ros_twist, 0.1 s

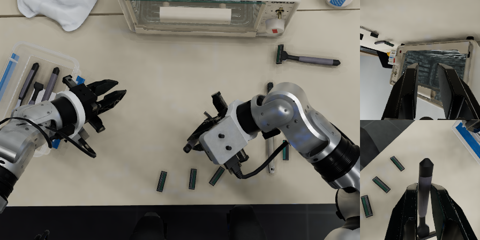R 235 -5 119, -24 75 -62, 81 50 30, 12. L 334 130 98, 47 -65 -59, 72 68 -18, 20. Camera 150 -6 842, 17 4 -99, -2 -100 -4

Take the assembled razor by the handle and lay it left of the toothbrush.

right_twist: {linear: {x: -0.009, y: -0.058, z: -0.044}, angular: {x: -0.29, y: -0.51, z: 0.41}}
right_gripper: {position: 0.000}
left_twist: {linear: {x: 0.034, y: 0.070, z: -0.009}, angular: {x: 0.36, y: 0.20, z: 0.15}}
left_gripper: {position: 0.019}
